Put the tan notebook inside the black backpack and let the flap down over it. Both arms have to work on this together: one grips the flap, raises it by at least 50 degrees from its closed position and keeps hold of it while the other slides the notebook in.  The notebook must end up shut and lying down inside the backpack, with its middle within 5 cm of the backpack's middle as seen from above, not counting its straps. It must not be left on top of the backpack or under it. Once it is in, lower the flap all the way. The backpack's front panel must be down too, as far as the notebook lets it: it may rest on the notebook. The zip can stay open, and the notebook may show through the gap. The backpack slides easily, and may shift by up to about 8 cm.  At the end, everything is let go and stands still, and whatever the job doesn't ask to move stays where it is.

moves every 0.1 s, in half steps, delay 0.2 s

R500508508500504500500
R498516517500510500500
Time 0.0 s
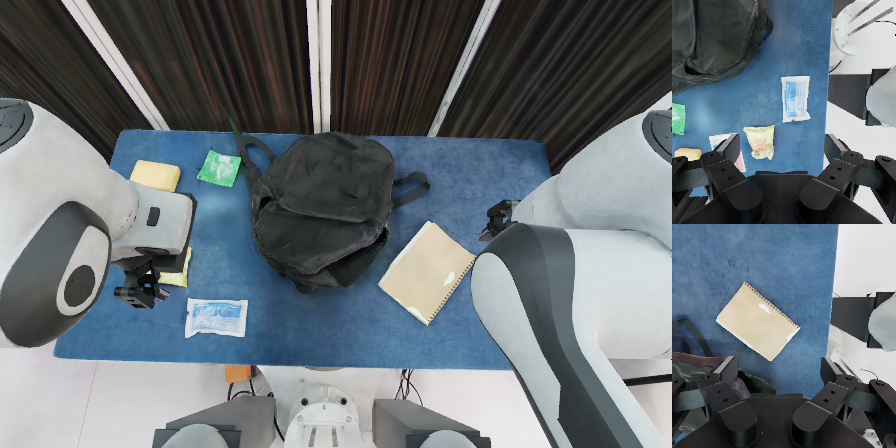C568 R561633289500600499499499400084e560548171 L439635289499600498496498400085e435549172

R496534537500520500500
R497544551500526500500
R498532538500518500500
R496532537500518500500
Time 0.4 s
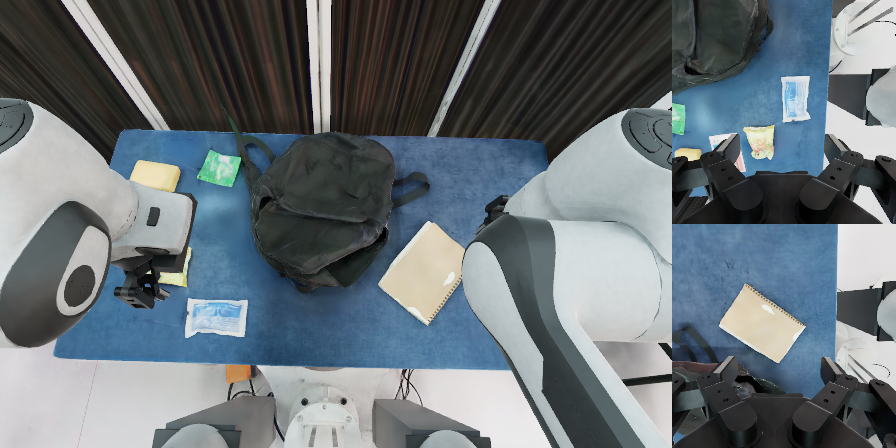C568 R560639295500600500486499401084e559546178 L439635289499600498496498400085e435549172

R495534541500526500500
R496538540500520500500
R498540541500518500500
R499536543501526499500
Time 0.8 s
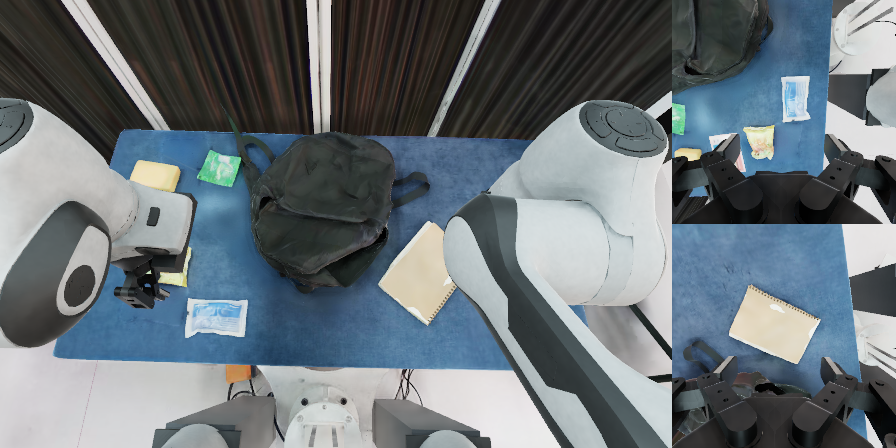C568 R559646302499600499473499404084e558543188 L439635289499600498496498400085e435549172

R497534536500520500500
R496544540500520500500
R498542541500526500500
R496540537500520500500
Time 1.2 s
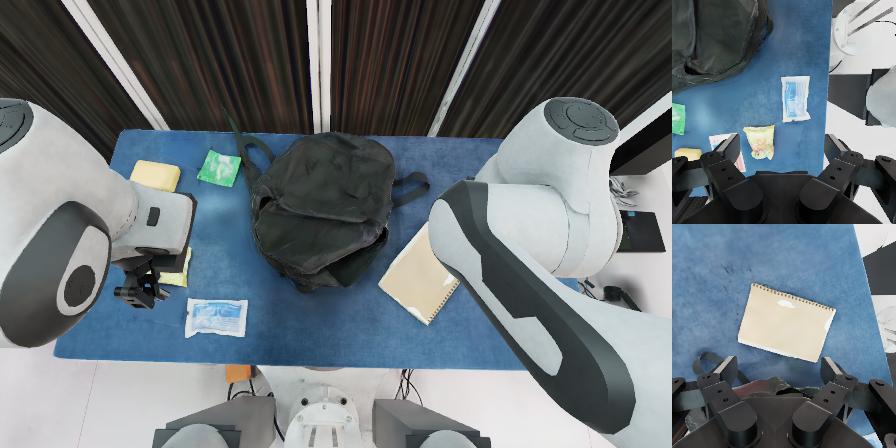C568 R559654309499600500458499409084e558541202 L439635289499600498496498400085e435549172

R498544538500520500500
R501544541501526499500
R497538533499518499500
R497544536499520499500
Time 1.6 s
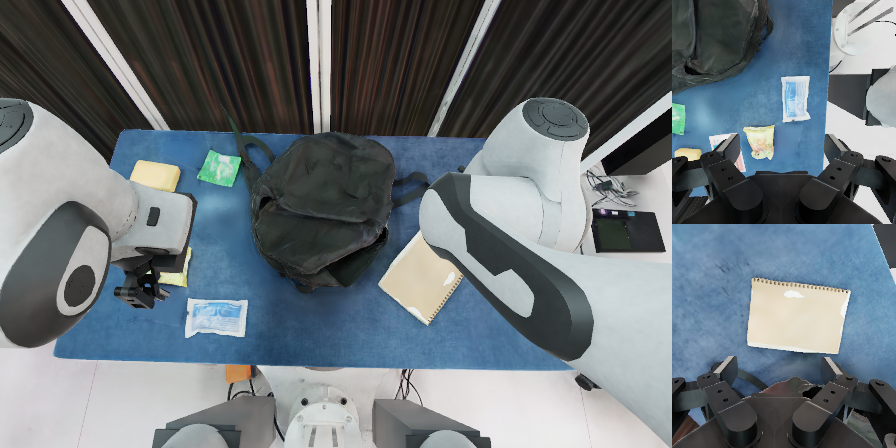C568 R558664318499600500440499420084e559542215 L439635289499600498496498400085e435549172

R502546537501526499500
R500544533501520499500
R497552530500520500500
R499548534500526500500
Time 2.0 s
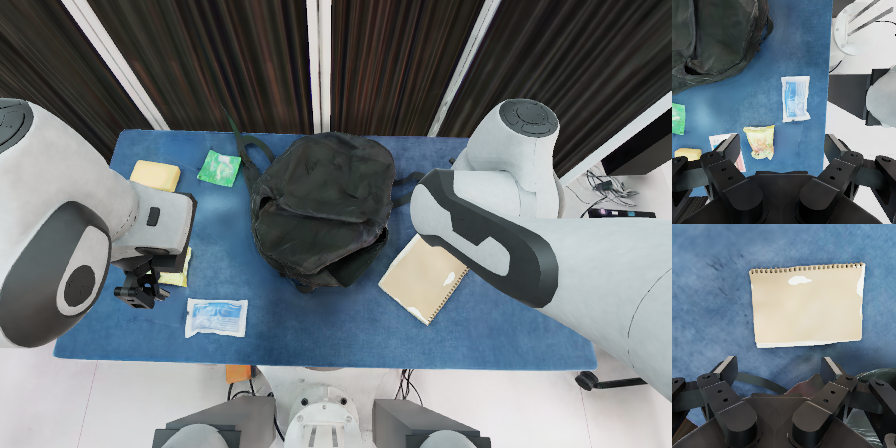C568 R558674325499600500428499430084e560544228 L439635289499600498496498400085e435549172

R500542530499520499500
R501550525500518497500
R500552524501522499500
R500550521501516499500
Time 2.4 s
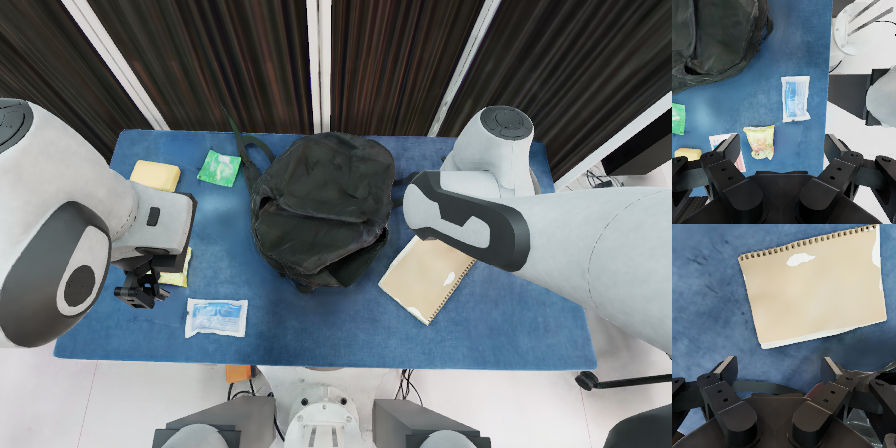C568 R557683330499600499419499442084e561548238 L439635289499600498496498400085e435549172

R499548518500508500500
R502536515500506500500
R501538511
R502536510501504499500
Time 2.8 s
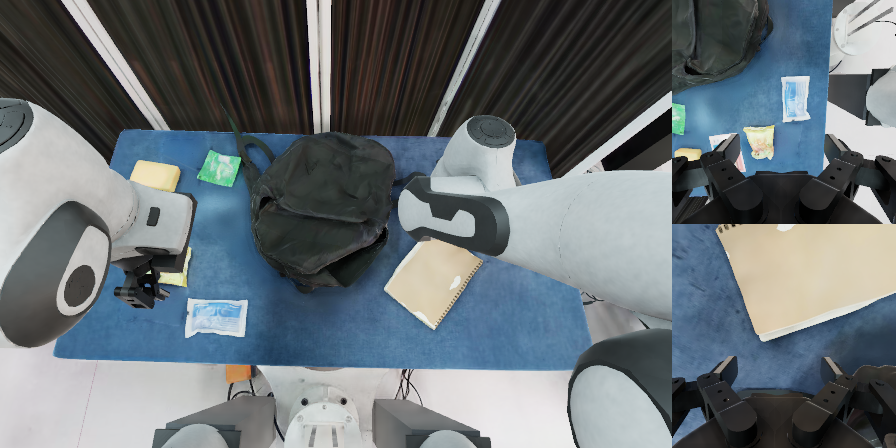C568 R557692333499600500413499450084e562552247 L439635289499600498496498400085e435549172

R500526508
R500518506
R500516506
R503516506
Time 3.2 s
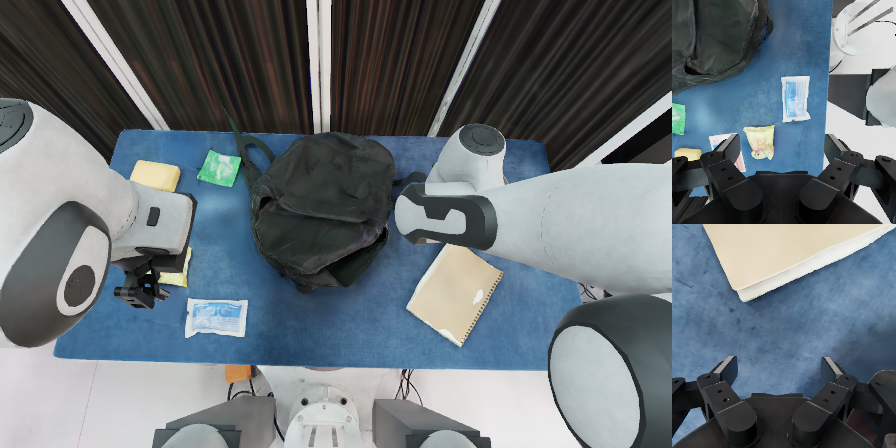C568 R557699334500600500412500452084e562556252 L439635289499600498496498400085e435549172

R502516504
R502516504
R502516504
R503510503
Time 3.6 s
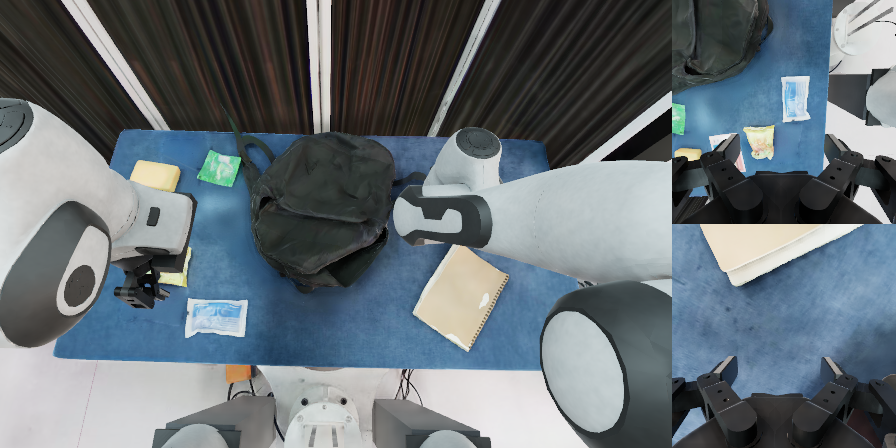C568 R556702335500600500412500452084e562557254 L439635289499600498496498400085e435549172

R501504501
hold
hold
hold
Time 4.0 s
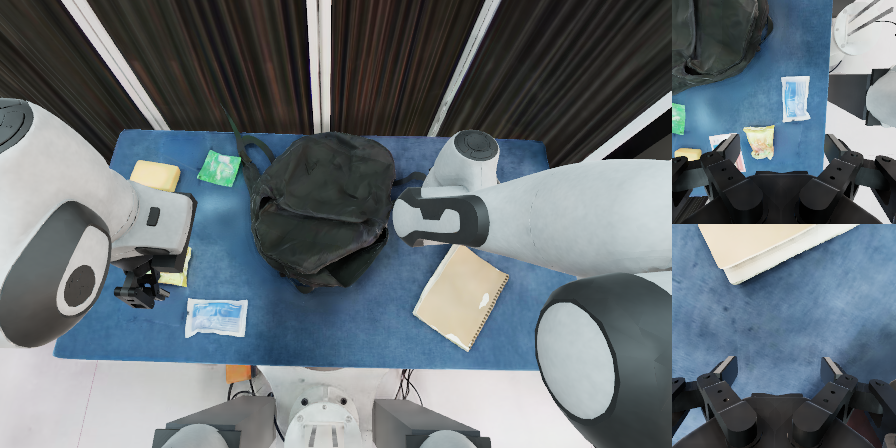C568 R557704335500600500412500452084e562558255 L439635289499600498496498400085e435549172

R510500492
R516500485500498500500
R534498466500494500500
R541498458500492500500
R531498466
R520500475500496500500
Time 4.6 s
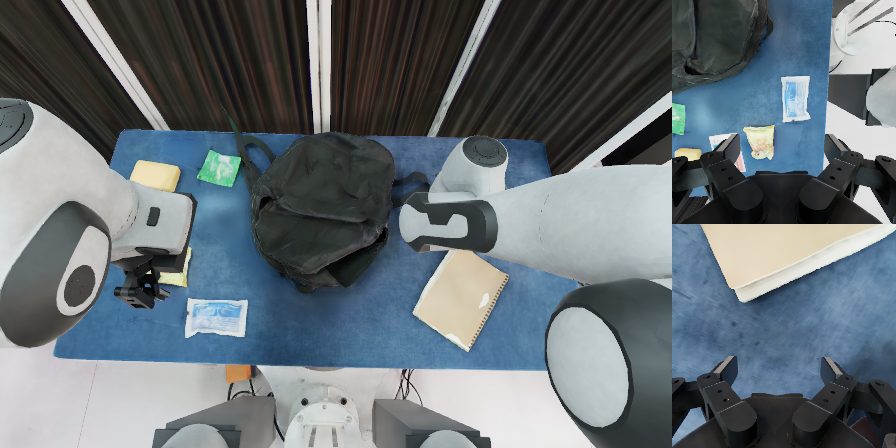C568 R563703330500600500414500450084e563556253 L439635289499600498496498400085e435549172

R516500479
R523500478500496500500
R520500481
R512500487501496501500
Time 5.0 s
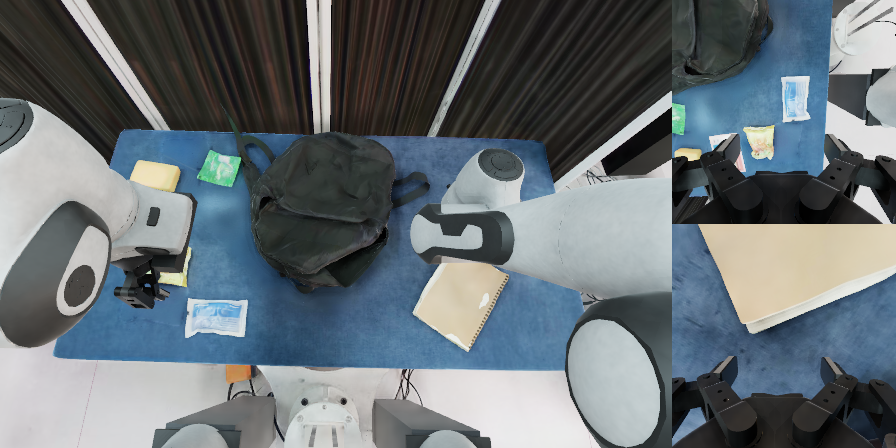C568 R566703325500600499415500448084e565555250 L439635289499600498496498400085e435549172

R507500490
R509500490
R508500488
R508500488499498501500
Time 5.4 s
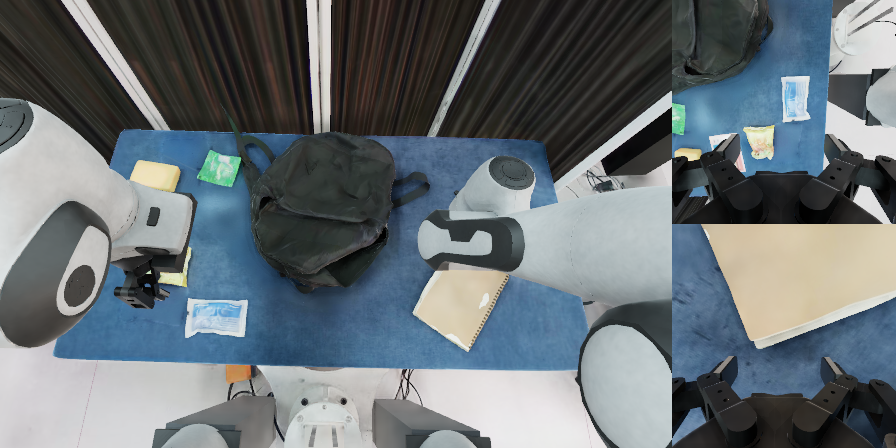C568 R570703323500600500416500446084e566554249 L439635289499600498496498400085e435549172

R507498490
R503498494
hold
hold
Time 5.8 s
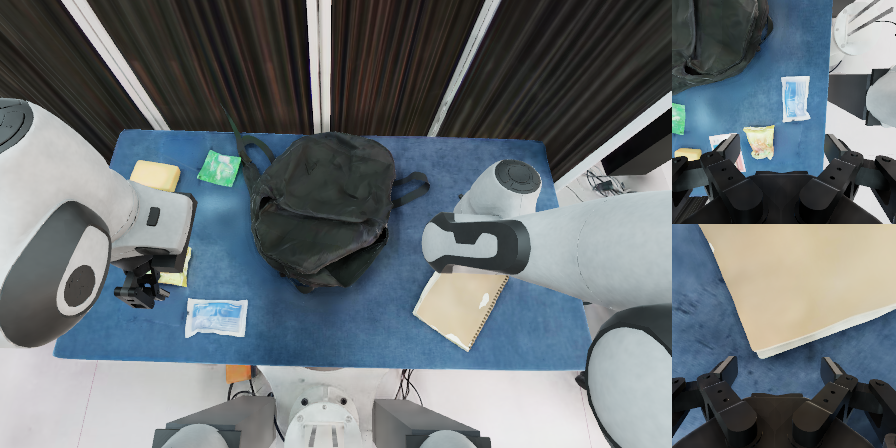C568 R571703321500600500416500445084e567553248 L439635289499600498496498400085e435549172

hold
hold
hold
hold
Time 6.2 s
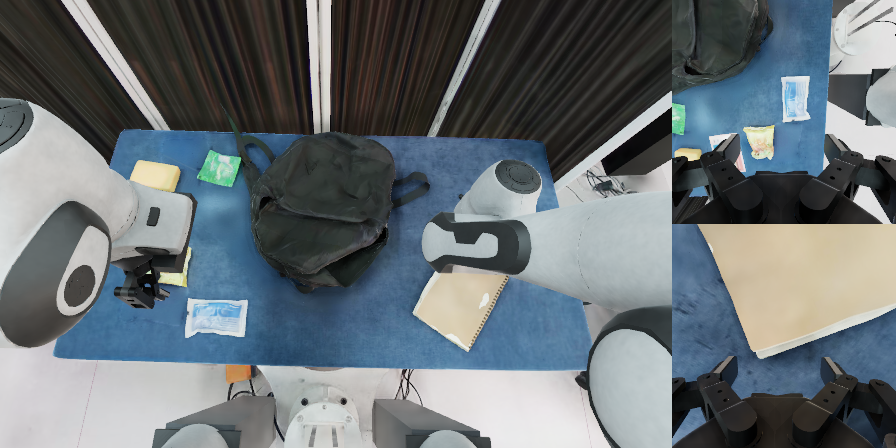C568 R571703321500600499416499445084e567553248 L439635289499600498496498400085e435549172

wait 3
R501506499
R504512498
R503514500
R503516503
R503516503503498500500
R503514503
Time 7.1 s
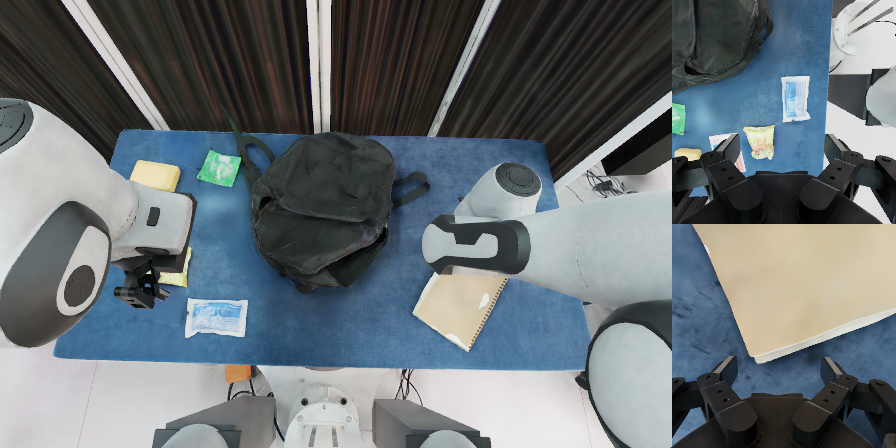C568 R571705320499600499416499445084e567554249 L439635289499600498496498400085e435549172

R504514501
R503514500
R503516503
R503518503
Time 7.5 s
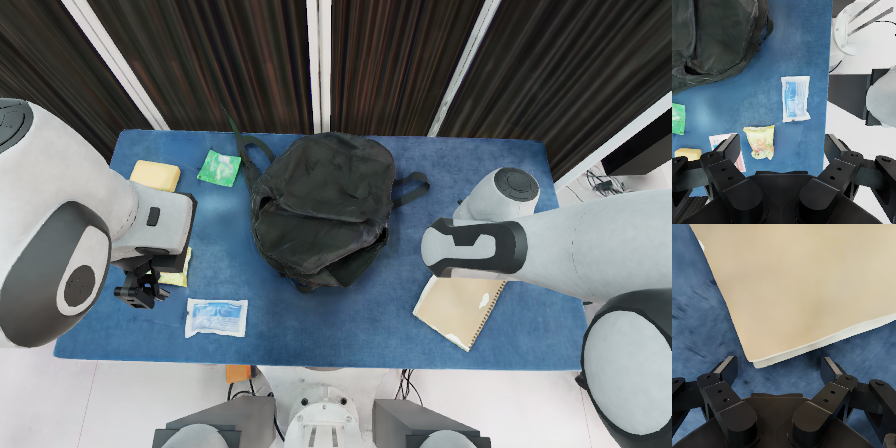C568 R571707320499600500417499445084e568555251 L439635289499600498496498400085e435549172

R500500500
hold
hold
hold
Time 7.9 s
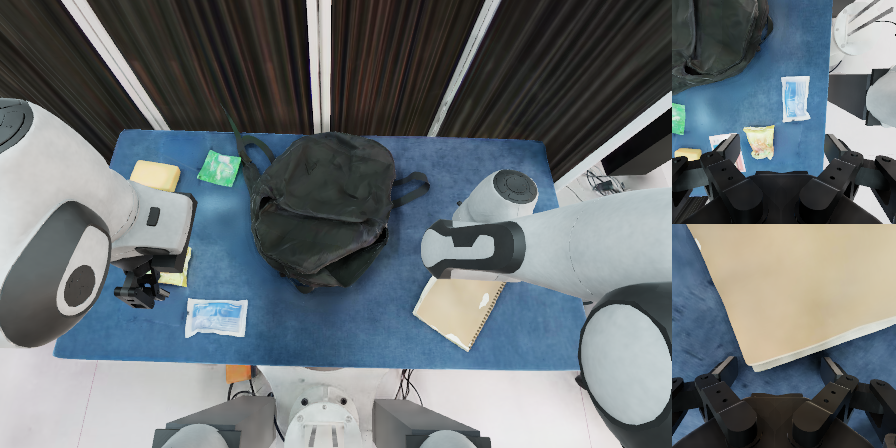C568 R571708320499600500417499445085e568556252 L439635289499600498496498400085e435549172

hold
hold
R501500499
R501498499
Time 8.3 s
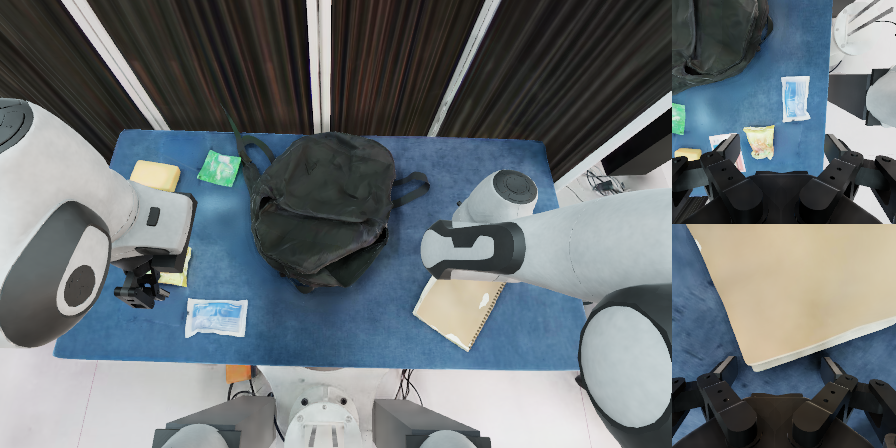C568 R571708320499600500417499445084e568555251 L439635289499600498496498400085e435549172

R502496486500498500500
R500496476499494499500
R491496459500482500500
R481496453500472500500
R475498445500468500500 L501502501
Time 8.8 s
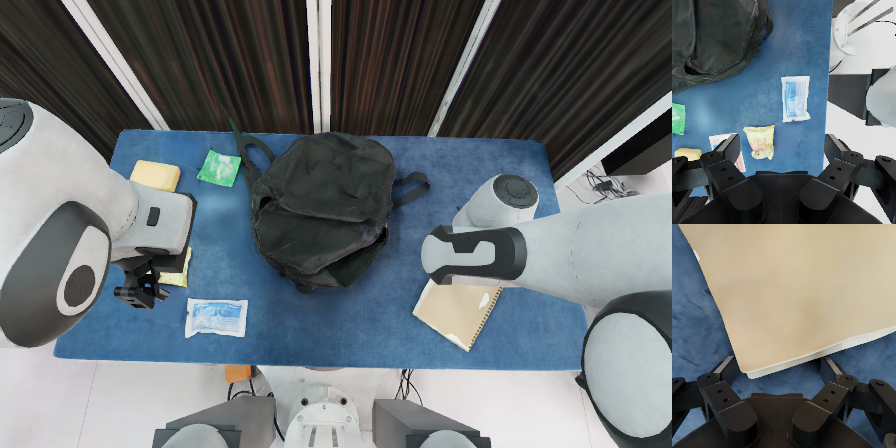C568 R571708316500600499419500441084e567554250 L439635289499600498496498400085e435549172

R477498442500468500500 L503502503
R483498444501468501500 L516516518505502494491
R489498444500468500500 L531530531508504488491
R493498448500472500500 L541544538508506485494
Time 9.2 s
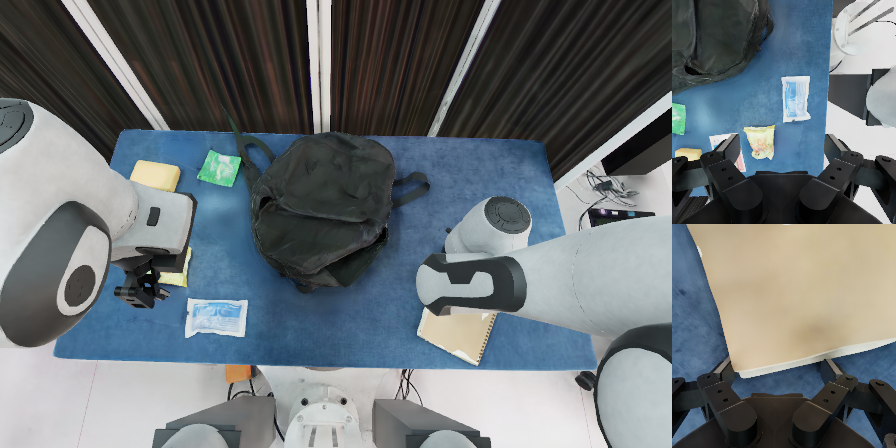C568 R566708304500600500438500421084e566551244 L440636290500600500496500400082e434548173

R494498454500474500500 L543546539508508485500
R497498462500480500500 L534534534508506488500
R500498462500480500500 L534538528509504487500
R501498457500474500500 L538542529509506484500
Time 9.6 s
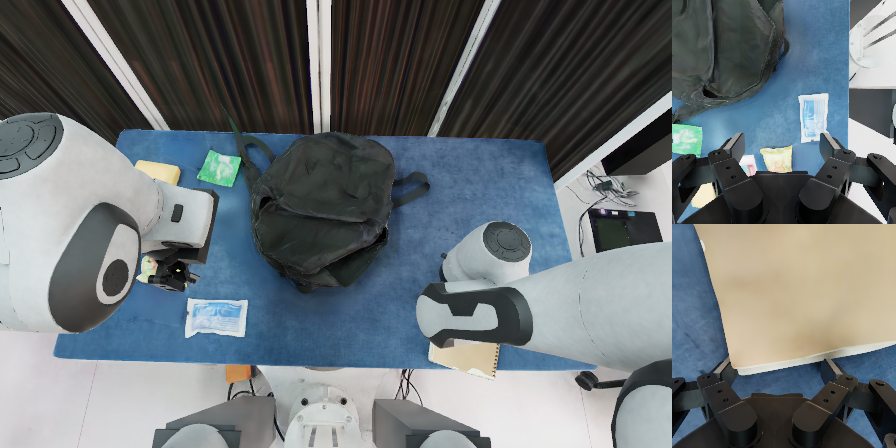C568 R565708295500600500453500412084e566549240 L447643297508600505492505400076e433546179

R502500462499480501500 L535538524506506487500
R510500466500484500500 L534540525507504490500
R515498468500482500500 L538540527509506487500
R517498467500486500500 L536544520509506487500
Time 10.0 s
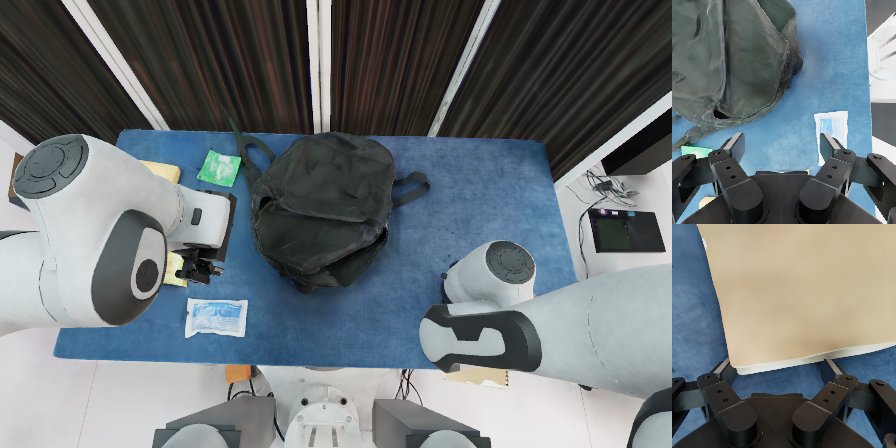C568 R565708288500600499468499405084e566548237 L454651302518598510489512401076e431544187

R539498478500498500500 L535550515508504488500
R556498492500504500500 L539548517511506485500
R556500495500506500500 L537546512508506485500
R549500493500506500500 L526544507507504490500
